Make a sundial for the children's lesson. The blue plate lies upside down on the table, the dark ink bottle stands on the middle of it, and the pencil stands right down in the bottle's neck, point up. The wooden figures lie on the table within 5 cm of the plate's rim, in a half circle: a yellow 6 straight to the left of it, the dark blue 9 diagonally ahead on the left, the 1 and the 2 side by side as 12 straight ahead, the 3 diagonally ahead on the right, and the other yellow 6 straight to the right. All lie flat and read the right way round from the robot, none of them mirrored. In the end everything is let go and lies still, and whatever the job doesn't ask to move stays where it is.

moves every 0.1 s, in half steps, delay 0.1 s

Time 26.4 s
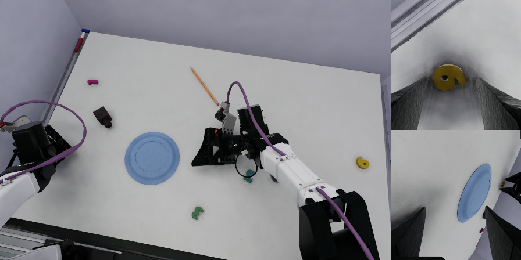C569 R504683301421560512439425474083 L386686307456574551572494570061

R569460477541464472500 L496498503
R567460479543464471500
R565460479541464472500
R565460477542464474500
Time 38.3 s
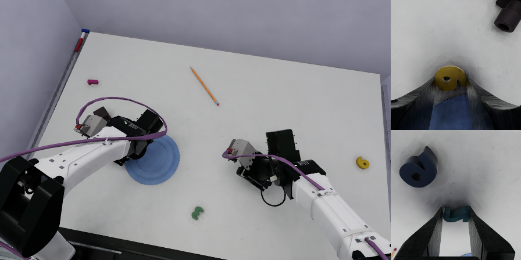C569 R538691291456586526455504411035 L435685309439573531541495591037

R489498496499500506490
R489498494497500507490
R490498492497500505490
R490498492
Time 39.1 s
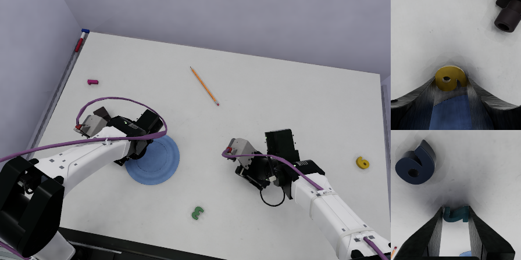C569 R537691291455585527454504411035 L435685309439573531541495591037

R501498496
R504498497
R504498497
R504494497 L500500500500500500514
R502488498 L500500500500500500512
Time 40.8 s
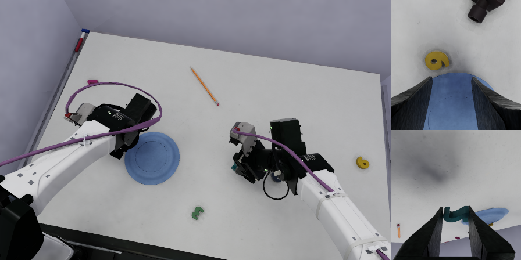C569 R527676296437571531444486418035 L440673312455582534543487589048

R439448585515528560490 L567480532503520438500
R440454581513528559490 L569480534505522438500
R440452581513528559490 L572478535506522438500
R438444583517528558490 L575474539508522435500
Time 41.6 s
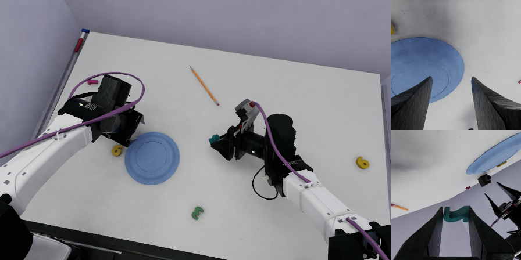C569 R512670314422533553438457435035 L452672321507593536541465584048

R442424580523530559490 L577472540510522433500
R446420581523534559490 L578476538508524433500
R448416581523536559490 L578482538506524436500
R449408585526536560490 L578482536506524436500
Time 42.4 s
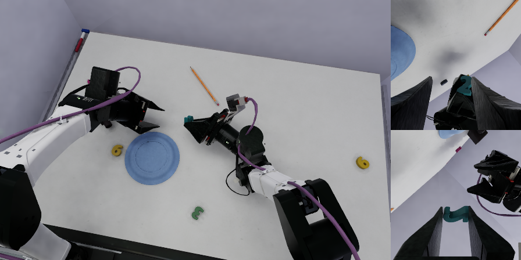C569 R495667328427500569449432447035 L467672330559574532527445579048

R501432536523516516490 L557458532512516445500
R506438533521514512490 L548460526509514451500
R504444530520512510490 L539462523508512458500
R503446528520510508490 L534464520509512462500
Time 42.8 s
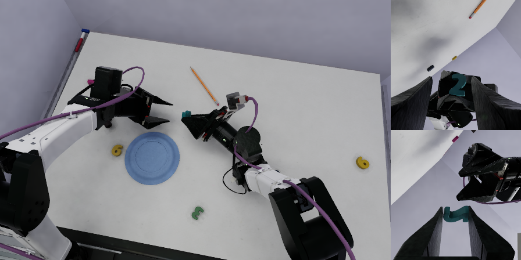C569 R494664329430496571451431447035 L474672334574560530518439577048

R503446526520510508490 L530464519509512464500
R504452522520508506490 L526468518508510468500
R503466514513506506490 L523470516507510470500
R501482506509504502490 L521470514507510470500
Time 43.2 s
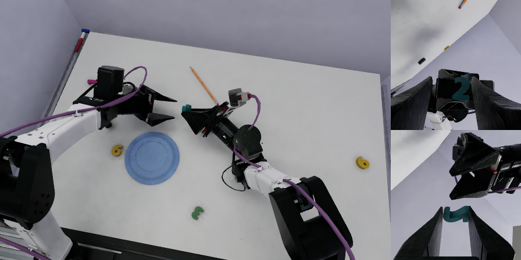C569 R495659332433489573451433444035 L477671336581551529513436576048

R500496502 L516472511508510476500
L512476508506508480500
R498506498 L509476504505506485500
R500508498 L507478503506506487500
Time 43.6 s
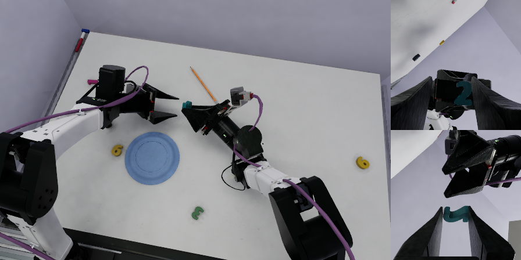C569 R495657333434485574451434443035 L479670338584546528510435576048

R500506498 L505480503506506489500
R500506498 L504482501506506489500
R500506498 L504486501504506491500
R500506498 L502490502503504493500
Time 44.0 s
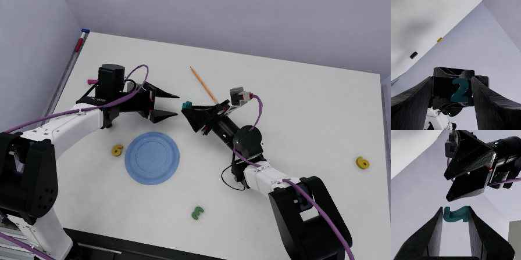C569 R495657333434485574451434443035 L480669338586543528509434574048

R500506498 L502496500
R500506498
R500506498
R500504498
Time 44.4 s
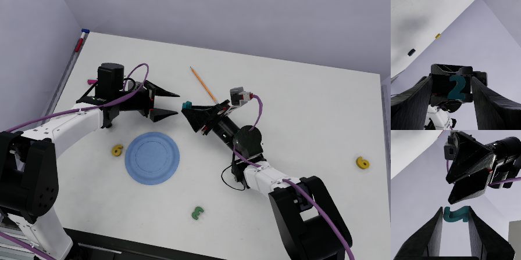C569 R495657333434485574451434443035 L480668339588540527508432573048

R500504498 L498504500
R500504498 L498504500
R500506498
R500504498 L500504498
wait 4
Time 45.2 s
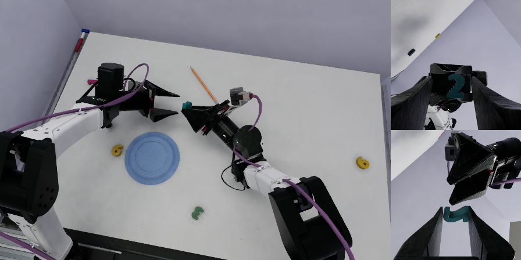C569 R495657333434486574451434444035 L480668339588540527508433573048

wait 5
L510498498502500500500
L520494498504498497500
L529490494506498497500
L532488496507498497500
L537484491508500499500
L533480494510500498500
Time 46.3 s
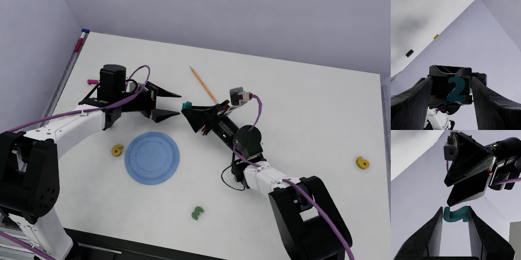C569 R495657333434486574450434444035 L482668338588540528507433574048

L524480497510500498500
L520480496510500498500
L519478494510500498500
L523476492508500499500
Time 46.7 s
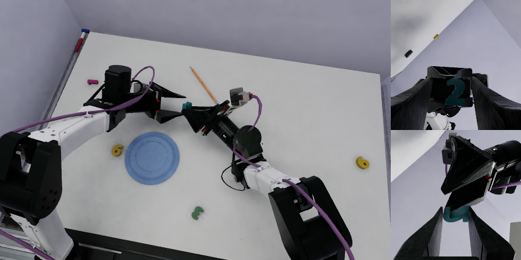C569 R495658333434487574450434444035 L485668338588539528507433574048

L526476489508500499500
L521474492509500496500
L515472495509500496500
L510472498509500496500
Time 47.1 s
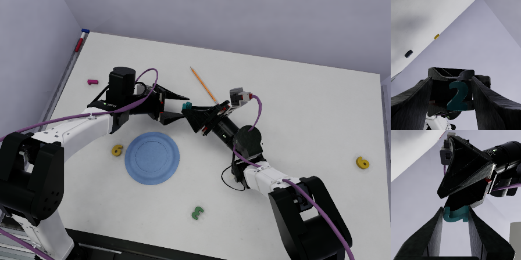C569 R495658333434487574450434444035 L487669337587540527507433574048

L508470500512500498500
L508470500512500498500
L508470500512500498500
L508470499510502498500
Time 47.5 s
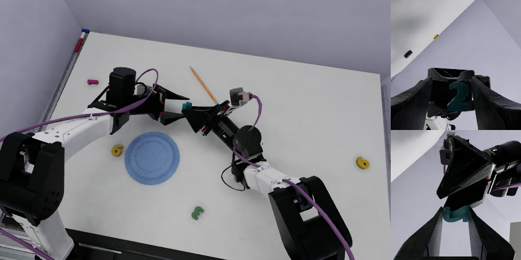C569 R495658333434487574450434444035 L487669337587540528507433574048

L506474497508502499500
L502478498506500497460
L500486500504500497460
L500496500502500500463
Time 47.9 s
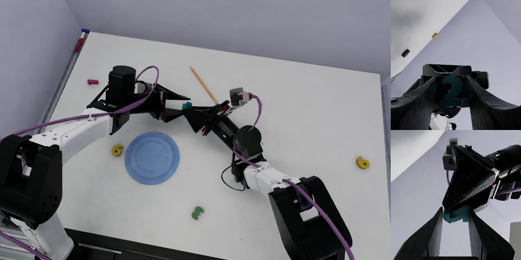C569 R495658333434486574450434444035 L488665336588538529506430571030

L500502500500500500478
L500502500500500500478
L500500500500500500478
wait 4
R500500500500500500527
R500500500500500500527
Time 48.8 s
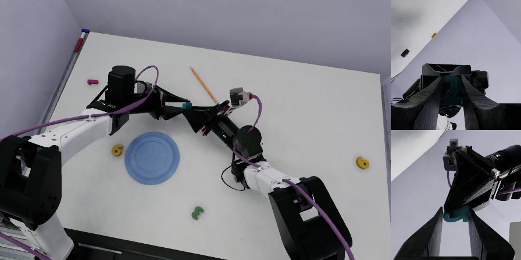C569 R495658333434486574450434444035 L488665336588538529506430571023

R500500500500500500526
hold
hold
hold
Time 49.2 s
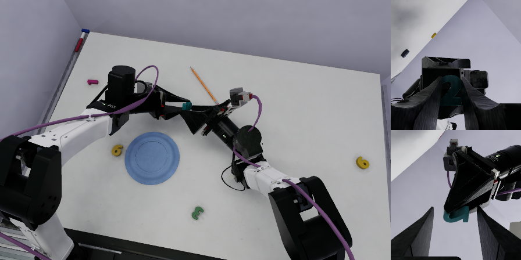C569 R495658333434486574450434444060 L488665337588537530506430571023

hold
R509498496
R519494492
R537488483 L496504501
R555472477 L493504503
R574460472503502495500 L485508507503502504490
R588452471504504489500 L477512508506502509490
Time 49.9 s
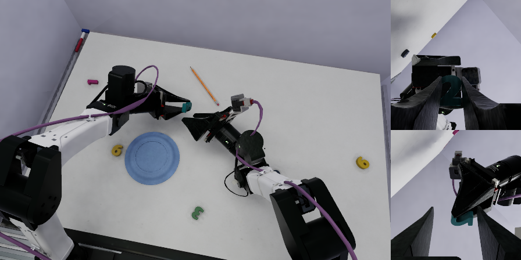C569 R498663328433492574449432447060 L488665337588537530506430571023

R589464467502506477500 L475518507514504518490
R584488462498508466500 L475520507519506527490
R565510467494506467500 L476514511521506526490
R567530467489506463500 L476510511526506532490
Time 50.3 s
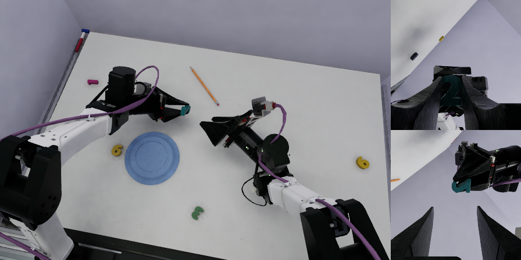C569 R510657324435497576443436448060 L487667336587541528511428569023

R573542466486508460500 L476508511531506535490
R571542468485508462500 L477508508528506531490
R577536465486508460500 L477508508531506533490
R579532465486510460500 L477510508531508537490
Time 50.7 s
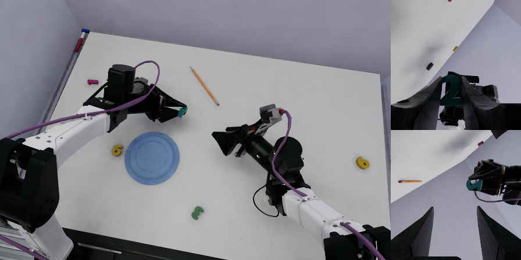C569 R519661317439514578430445454060 L484669336581550531524423559023

R571536466487508464500 L478510510529506533490
R576540463484510460500 L481510508529508535490
R582544462484512458500 L483510507531510537490
R576542463482512461500 L485508505529508533490
